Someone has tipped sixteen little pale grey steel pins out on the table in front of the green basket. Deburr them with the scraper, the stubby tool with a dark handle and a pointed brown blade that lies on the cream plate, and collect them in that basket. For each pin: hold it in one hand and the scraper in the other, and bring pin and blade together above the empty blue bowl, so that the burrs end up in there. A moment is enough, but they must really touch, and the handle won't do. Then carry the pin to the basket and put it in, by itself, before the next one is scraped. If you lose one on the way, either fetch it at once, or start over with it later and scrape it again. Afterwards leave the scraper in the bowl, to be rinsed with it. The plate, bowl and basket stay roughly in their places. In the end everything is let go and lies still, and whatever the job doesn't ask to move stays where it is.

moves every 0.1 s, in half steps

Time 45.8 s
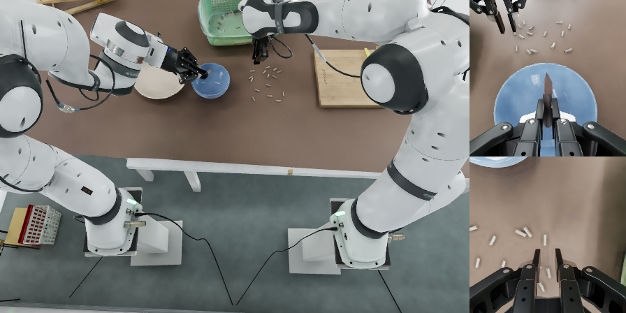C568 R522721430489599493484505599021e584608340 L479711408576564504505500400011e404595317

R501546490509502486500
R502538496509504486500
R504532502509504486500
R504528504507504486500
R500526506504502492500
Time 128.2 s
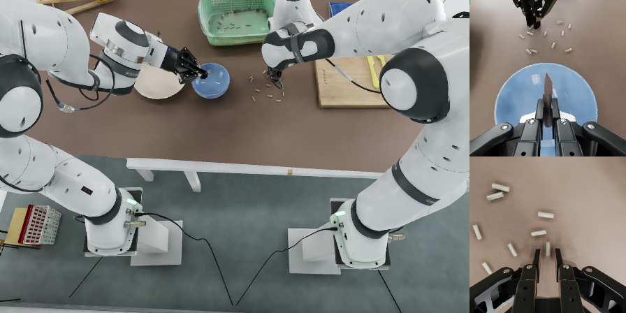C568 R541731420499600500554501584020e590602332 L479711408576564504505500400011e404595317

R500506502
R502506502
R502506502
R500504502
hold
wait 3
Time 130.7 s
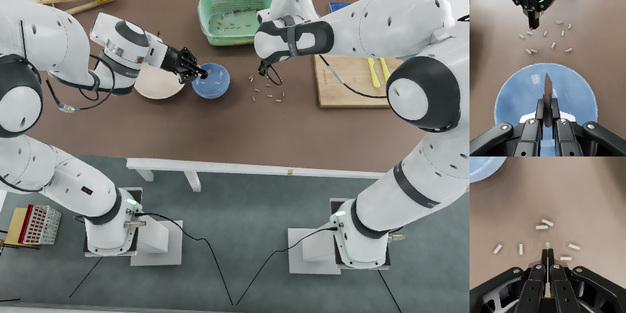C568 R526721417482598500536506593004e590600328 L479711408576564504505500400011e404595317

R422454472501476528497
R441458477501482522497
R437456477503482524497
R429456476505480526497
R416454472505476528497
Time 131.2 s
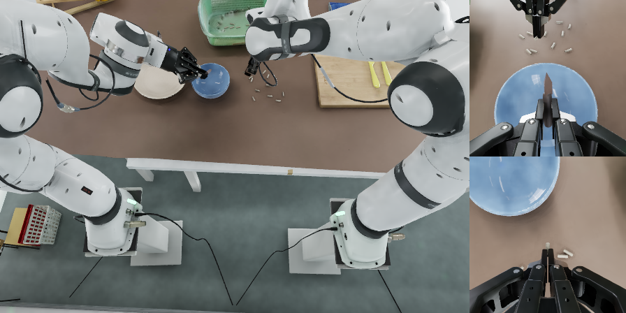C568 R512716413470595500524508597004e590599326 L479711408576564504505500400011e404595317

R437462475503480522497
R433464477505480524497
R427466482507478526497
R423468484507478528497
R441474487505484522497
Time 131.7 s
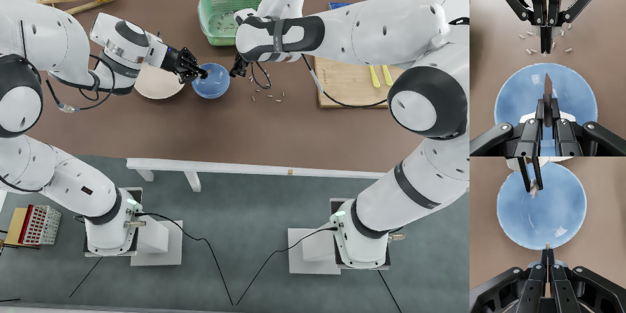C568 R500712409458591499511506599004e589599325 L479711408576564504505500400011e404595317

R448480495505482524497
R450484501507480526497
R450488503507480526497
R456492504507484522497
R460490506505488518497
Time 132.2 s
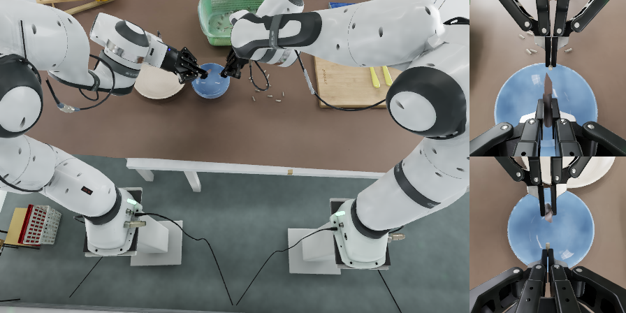C568 R493711408449586499500502600004e588600326 L479711408576564504505500400011e404595317

R464486506503490516497
R466482506503492514497
R470482508503494514497
R470478506501494512497
R468478506501496510497
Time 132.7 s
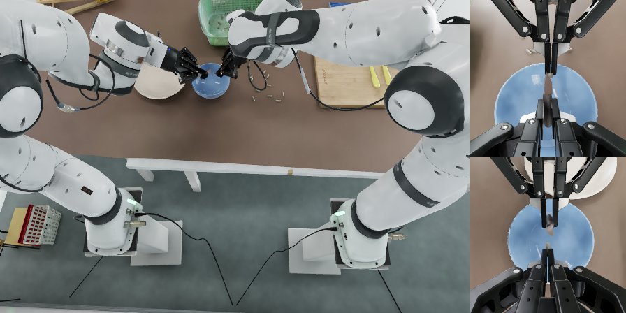C568 R490710408446584499497500600004e587600326 L479711408576564504505500400011e404595317

R472480505499496510497
R476484505498498508497
R482488503498498508497
R484490503498498508497
R484490503498498506497
R484490503498498508497
R486490503498498506497
R486490503498498506497
R486490503498498506497
R486490503498498506497
R486490503498498506497
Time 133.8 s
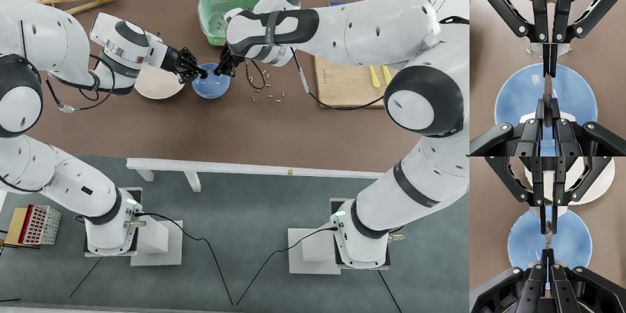C568 R488708408445584499496499600004e587600327 L479711408576564504505500400011e404595317

R488492503498498506497
R492494502498498506497
R492494500
R494496500 L502502498
R494496500 L504502496
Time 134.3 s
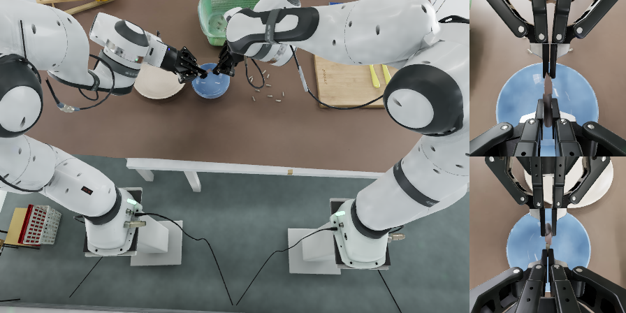C568 R487708408444583499496499600004e587601327 L479711409576564504505500400011e404595317

R494496500 L504502496
R494496500 L504502496
R494496500 L504502496
R494494498 L504502496
R494494498 L504502496
R496494498 L504502496
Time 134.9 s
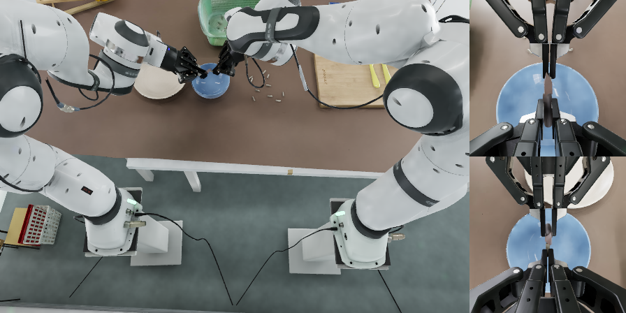C568 R487708408443582498496500600004e587601328 L479711409576564504505500400011e404595317

R496494498 L504502496
R496494498 L504502496
R513496511504496498497 L504502496
R531500522510494495497 L504502496
R548498546514492493497 L502502496
R562496567518492491497 L502502498
R566496583517492489497
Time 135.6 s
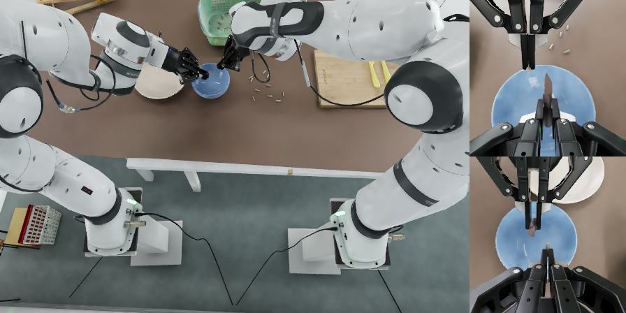C568 R492707415444583501492493599004e588601329 L480711407577564503504500400011e404595317

R564498585515492487497 L492502504
R558500583511492487497 L490502507
R554502583509492488497 L490502507
R554502585509490488497 L490502507
R552504585509490488497 L490502507
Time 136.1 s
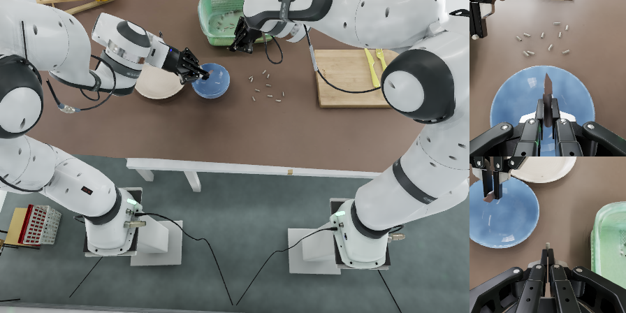C568 R501705431447585506488486598004e590603334 L480711407576564502504500400011e404595317

R552502585511490487497 L490502507
R552502585511492487497 L490500507
R552502585511492487497 L492500506
R552502583509490488497 L494500504
R552500585509490486497 L496500504
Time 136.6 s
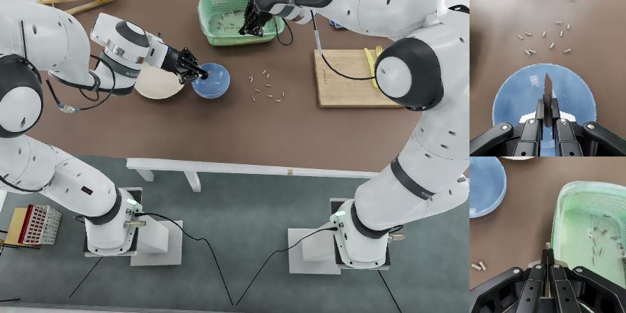C568 R510703447450586510483480596004e590607341 L480711408576564503504499400011e404595317

R552500585509490486497
R553502587509492486497
R551504588511492485497
R551504588511492485497
R540522586509490486497
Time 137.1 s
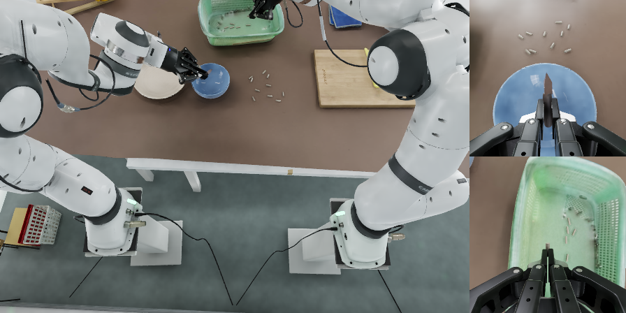C568 R518702464453587514479474594004e591612349 L479711408577564503505499400011e404595317

R530538587509490486497
R522552583509490486497
R505572568509492486497
R491584553509492486497
R482584539511492485497
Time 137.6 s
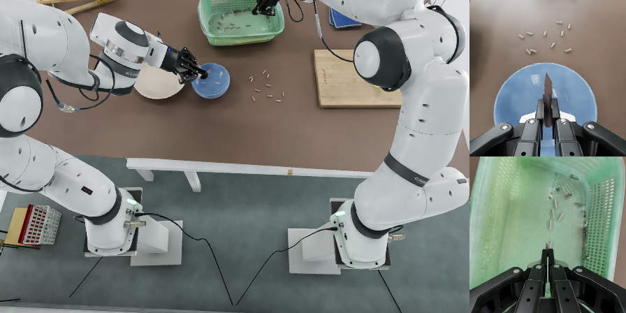C568 R520712476456588515473471592004e589622358 L479711408577564503505499400011e404595317

R481564529511494487497
R481552523511494485497
R485542519513494485497
R489536517513494485497
R493534514511494485497
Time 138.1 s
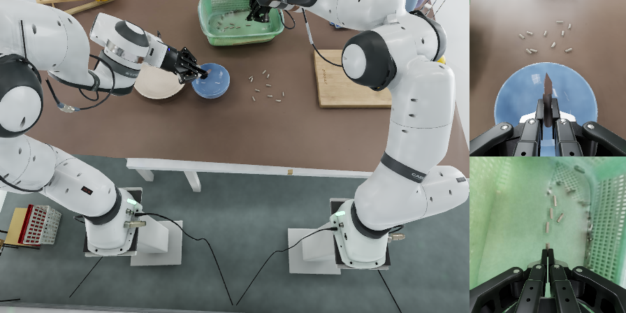C568 R516721479458589517469468590004e586629363 L479711408576564503505499400011e404595317

R497530512509494488497
R499526512511494487497
R499524514511494485497
R499524512511494485497
R497524510513494485497
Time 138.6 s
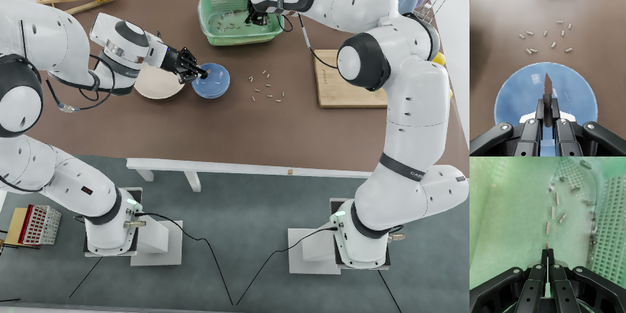C568 R515725481460589519466466588004e585631364 L479711408576564504505499400011e404595317

R497520510511496485497
R500516506509496488514
R502510506507498490511
R504506506507498490511
R506504506507498490500
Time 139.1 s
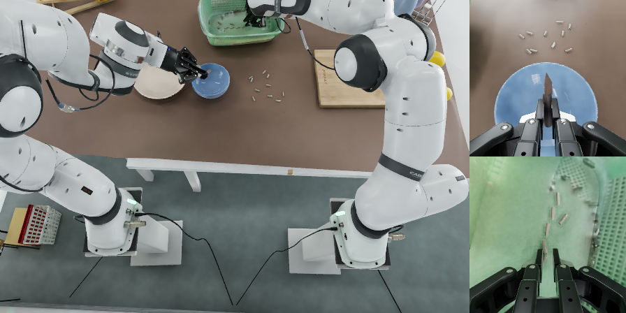C568 R514727481461590520465465587015e584632364 L479711408576564504505499400011e404595317

R504504504507498490500
R504504504507498490500
R504504504505498490500
R504506502505498490500
R504506502505498490500
R504506502505498490500
R504506502505498490500
R504506502505498490500
R502504502506500492500
hold
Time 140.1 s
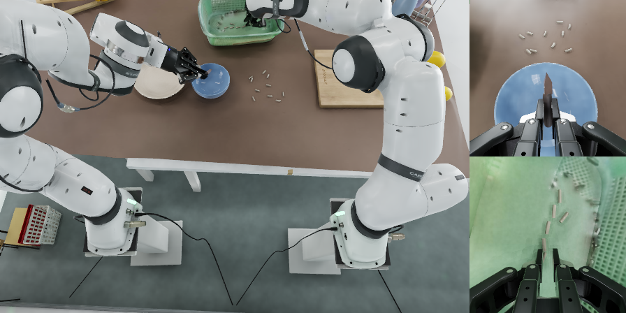C568 R514727482463591522462464585015e583633364 L479711408576564504505500400011e404595317

hold
R504502500
R506502500
R504502498
R502500498
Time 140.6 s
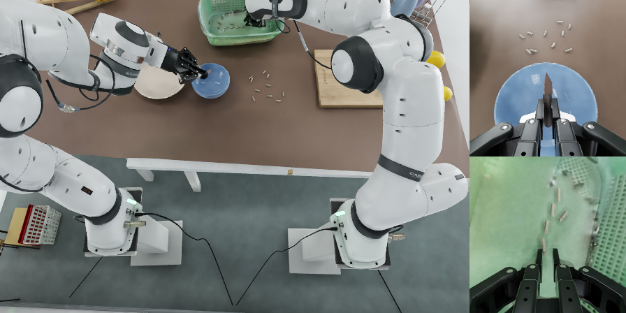C568 R514728482465591523462464585015e582633364 L479711408576564504505500400011e404595317

R502500496
R502500496
R502500496
R502500496
R502500496
R502500496
R502500496
R500500496
R500498496
R500498496
R500496496
R500496496
R511466489494494498500
R525434481490488495500
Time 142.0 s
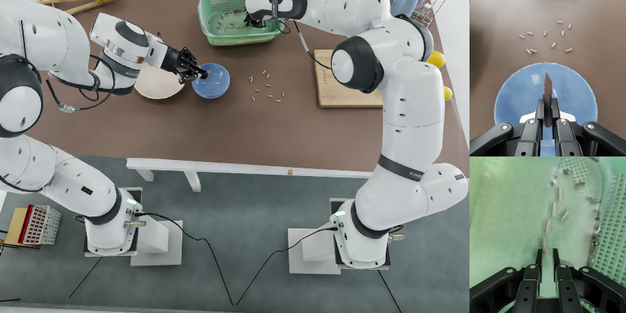C568 R515727482465591522462464585015e583632363 L479711408576564504505500400011e404595317

R541398470486482493500
R550368463484478491500
R553364443484474493500
R552372425484472493500
R539410408486474495500
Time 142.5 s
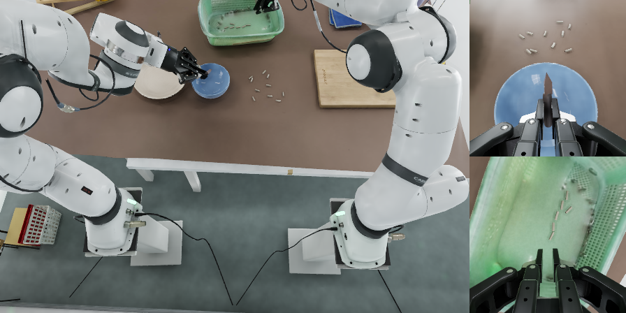C568 R523708476469594512452474584015e587624359 L479711408576564504505500400011e404595317

R529446394486476495500
R520476387488478497500
R518490381488478497500
R518494379488478497500
R520490379486478499500
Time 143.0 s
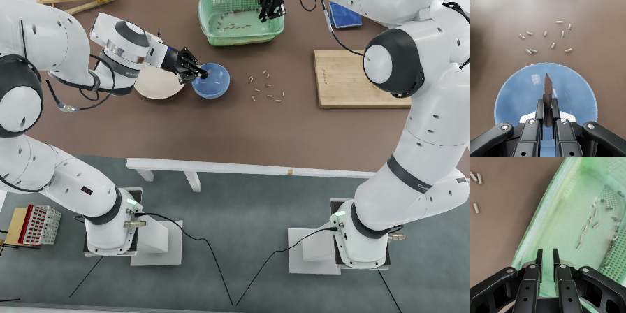C568 R527703459472596502442482580015e591613349 L479711408576564504505500400011e404595317

R520490379486478499500
R518490379486480501500
R516492381486480501500
R512508391488480503500
R509522405492482502500
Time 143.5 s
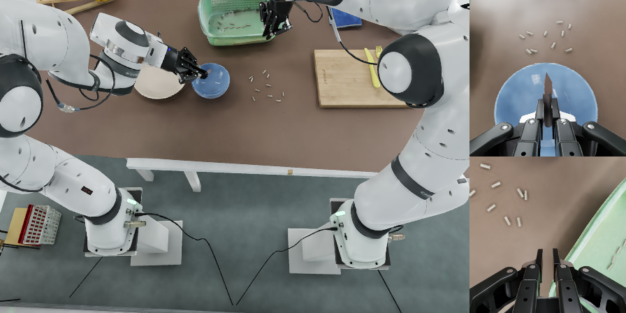C568 R530704443477597493435489575015e593606341 L479711408576564504505500400011e404595317

R506528422494484502500
R501520446496488504500
R498518462498488504500
R497516474500488504500
R495516480500488502500
